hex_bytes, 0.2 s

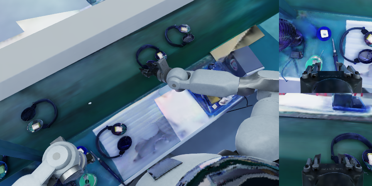R 22 954 565, -50 63 60, 77 0 64, 49. L -216 858 31, -1 100 0, 77 0 64, 44. Camera 1008, 0 92 39, 100 0 0

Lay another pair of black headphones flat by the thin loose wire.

80084881E7DC80183680E8008008008008008008DA
